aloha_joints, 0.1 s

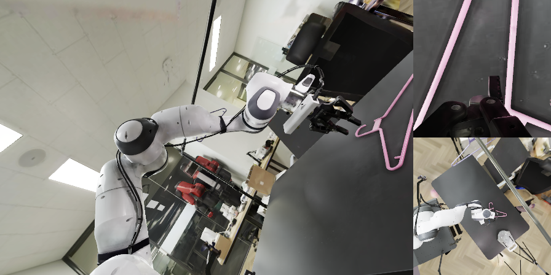R joints -6 41 -17 -102 17 141 -26, 612 -237 104, 0 -1 -100, 12 99 -1, 38. Camera 24 -481 378, 68 71 19, 47 -23 -85
[-0.099, 0.721, -0.291, -1.774, 0.300, 2.455, -0.449, 0.45]

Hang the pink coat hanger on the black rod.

[-0.126, 0.803, -0.258, -1.749, 0.324, 2.513, -0.464, 0.45]
